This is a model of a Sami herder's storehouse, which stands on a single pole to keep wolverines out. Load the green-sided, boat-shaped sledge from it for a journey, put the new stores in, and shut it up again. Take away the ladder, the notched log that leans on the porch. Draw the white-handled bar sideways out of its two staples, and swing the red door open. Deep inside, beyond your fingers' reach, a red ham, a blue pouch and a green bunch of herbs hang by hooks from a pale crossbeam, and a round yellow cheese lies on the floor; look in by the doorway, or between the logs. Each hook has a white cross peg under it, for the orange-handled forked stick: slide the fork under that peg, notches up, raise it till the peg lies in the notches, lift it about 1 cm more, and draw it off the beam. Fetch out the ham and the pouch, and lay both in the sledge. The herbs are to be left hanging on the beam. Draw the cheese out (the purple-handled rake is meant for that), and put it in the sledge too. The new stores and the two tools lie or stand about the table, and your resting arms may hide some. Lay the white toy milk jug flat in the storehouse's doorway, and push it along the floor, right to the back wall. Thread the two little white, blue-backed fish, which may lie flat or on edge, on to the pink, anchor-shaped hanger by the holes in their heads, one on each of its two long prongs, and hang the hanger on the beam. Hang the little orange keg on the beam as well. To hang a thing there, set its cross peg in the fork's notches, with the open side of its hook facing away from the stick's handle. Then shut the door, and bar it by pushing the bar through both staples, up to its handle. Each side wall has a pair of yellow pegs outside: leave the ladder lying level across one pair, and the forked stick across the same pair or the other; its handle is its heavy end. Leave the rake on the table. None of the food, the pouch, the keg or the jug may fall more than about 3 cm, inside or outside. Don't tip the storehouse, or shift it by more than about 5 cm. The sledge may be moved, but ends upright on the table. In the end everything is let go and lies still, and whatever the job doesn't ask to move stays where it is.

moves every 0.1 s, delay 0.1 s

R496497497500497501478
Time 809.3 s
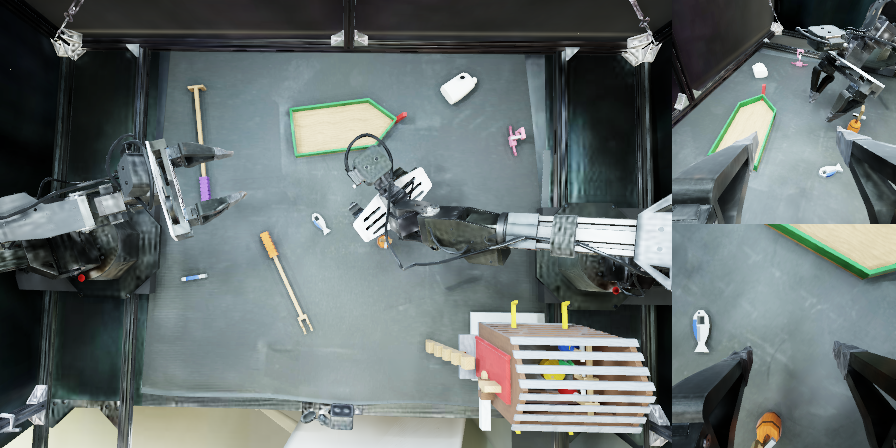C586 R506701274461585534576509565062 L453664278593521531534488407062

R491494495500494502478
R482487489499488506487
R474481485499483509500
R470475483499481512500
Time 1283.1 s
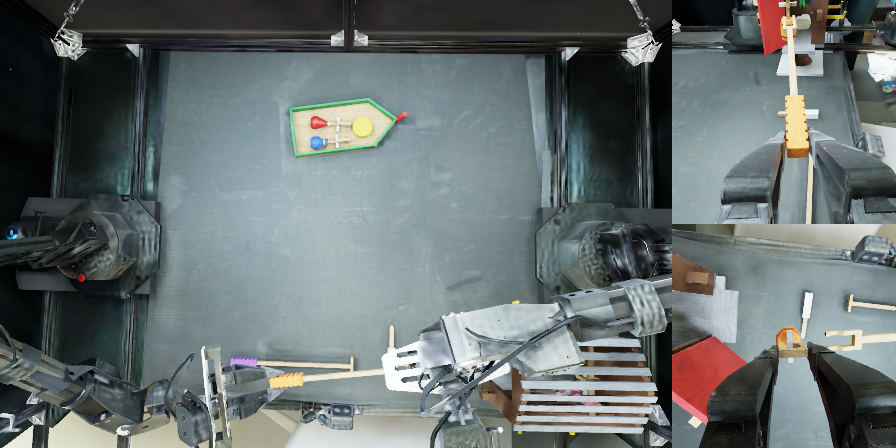C586 R527661205509591460401503485020 L470675196596522514515501401016

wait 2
R498500499
R497500499
R494501499
R492501498
R492502499
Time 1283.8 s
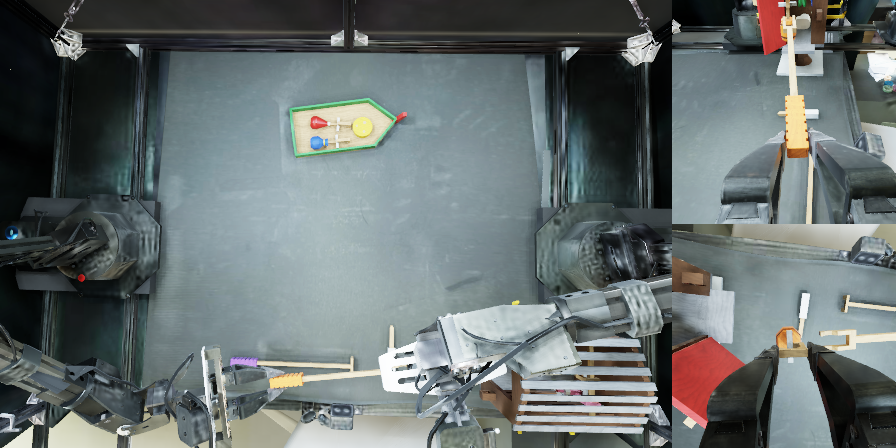C586 R526661204508591460401503485020 L470675196596522514515501401016

R492502499
R492501499
R492501499
R494500499
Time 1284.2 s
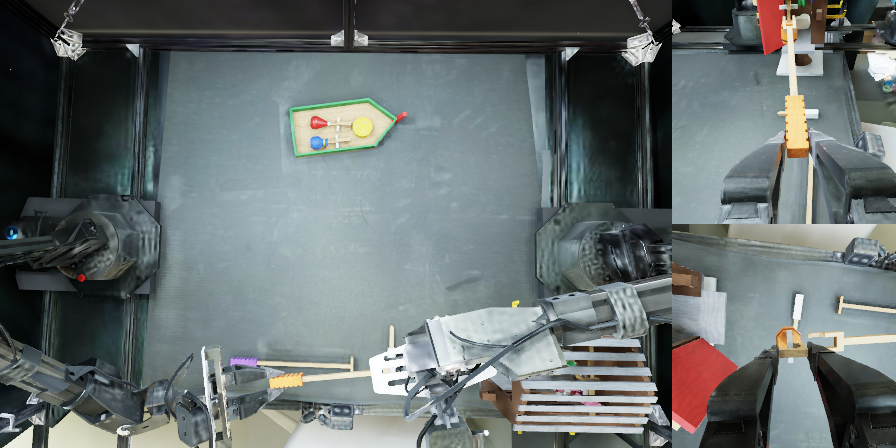C586 R523661204509591460401503485020 L470675196596522514515501401016

R497501500
hold
hold
hold
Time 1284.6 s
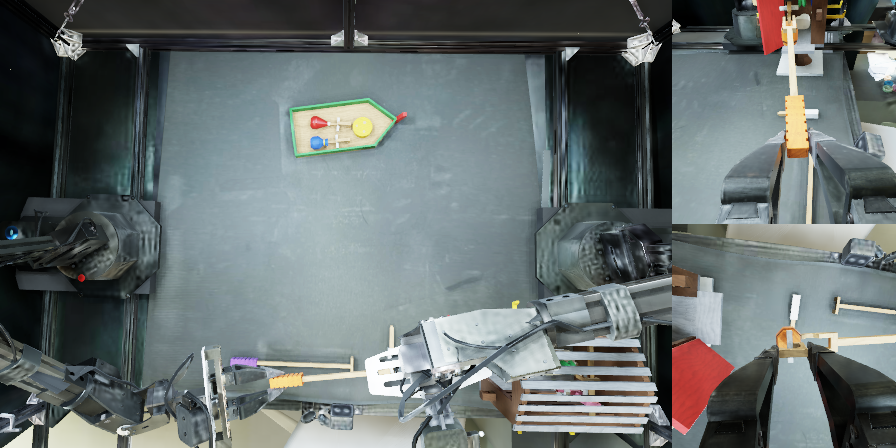C586 R522661203509591460401503485020 L470675196596522514515501401016

R498501501
R497500500
R495500500
R493500500
R492500500
R492500501
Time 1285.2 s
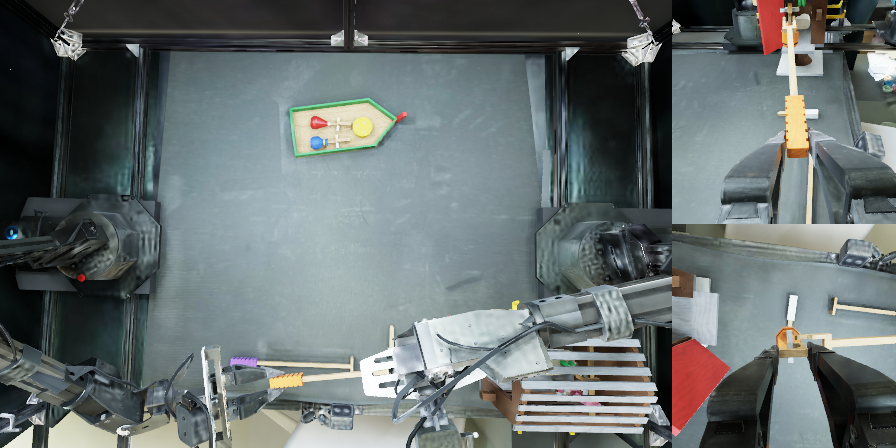C586 R520661203509591460401503484020 L470675196596522514514501401016

R492500500
R492500500
R495499500
R497499502
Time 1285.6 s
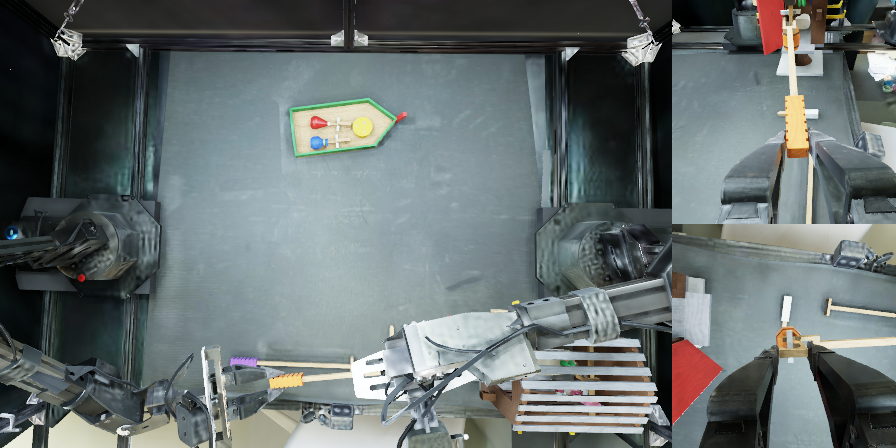C586 R517661202509591460401503484020 L470675196596522514514501401016

R499500502
hold
hold
R500500502
hold
R500500502
R500500502
R500500502
R500500502
R500500502
R500500502
R500500502
R500500502
R500500502
R500500502
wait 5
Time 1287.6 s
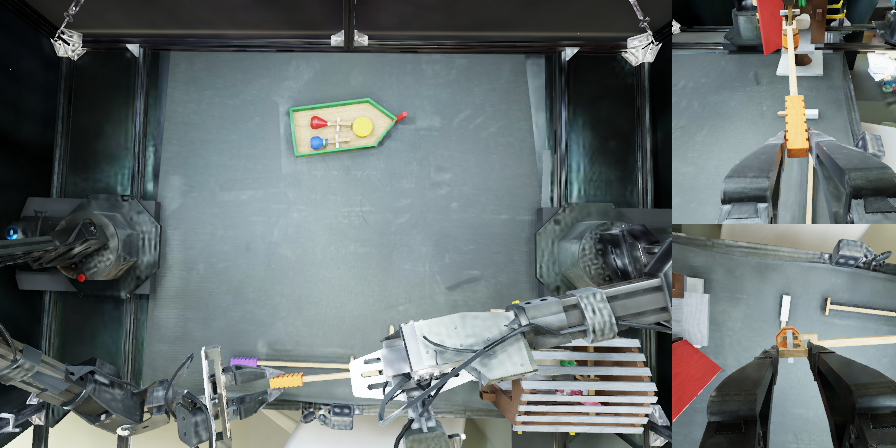C586 R517661203509591460401503485020 L470675196596522514514501401016

hold
R500501500
R499502500
R499503501
R499505501
R499506501
R499505500
R499503500
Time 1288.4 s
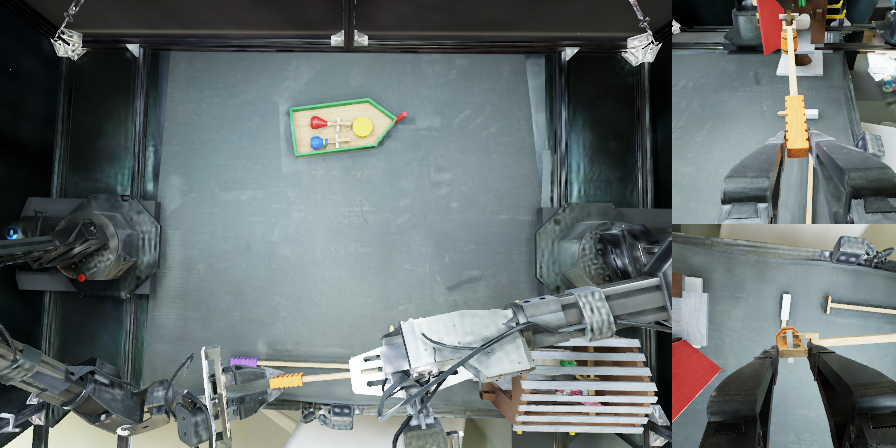C586 R517663203509591460401503486020 L470675196596522514514501401016

R499502499
hold
R500502500
hold
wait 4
